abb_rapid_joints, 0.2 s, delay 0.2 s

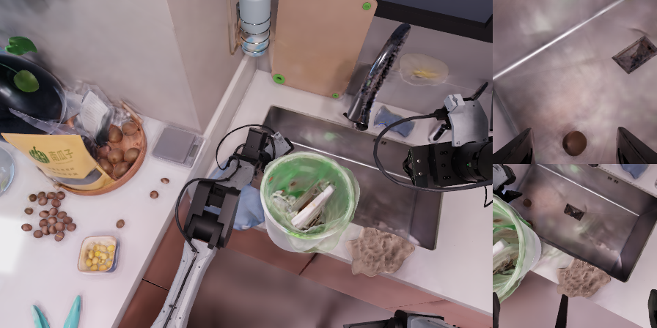R joints -12 78 98 -83 -5 -12, 283 -295 315, 45 -1 -89, 2 -100 2, 98. L joints -25 175 131 -8 23 29, 552 -85 -146, 34 -60 -72, -88 -48 -2, 54. Camera 54 56 842, 45 -3 -89, -10 -99 -2
T_ROB_R: MoveAbsJ [-12.1,78.4,98.4,-83.1,-4.9,-12.2], vmax, fine, tool0;
T_ROB_R: g_MoveTo 98.2;
T_ROB_L: MoveAbsJ [-25.3,174.5,130.8,-8.3,23.5,28.6], vmax, fine, tool0;
T_ROB_L: g_MoveTo 54.3;

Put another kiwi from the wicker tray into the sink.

T_ROB_L: MoveAbsJ [-23.1,153.9,108.6,-6.1,20.8,21.7], vmax, fine, tool0;
T_ROB_L: g_MoveTo 55.4;
